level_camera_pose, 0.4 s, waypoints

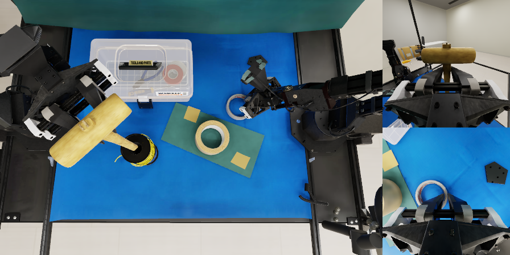R 228 777 265, -33 90 28, 67 1 74, 10. L -128 377 66, 71 -2 -71, -71 1 -71, 21. Camera 793, 4 98 20, 100 -4 0
R557694316467590528567501574010 L468594267571498429429501429021

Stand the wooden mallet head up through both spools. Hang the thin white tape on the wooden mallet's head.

R557694316467590528567501574000 L469627267570498428428500430000
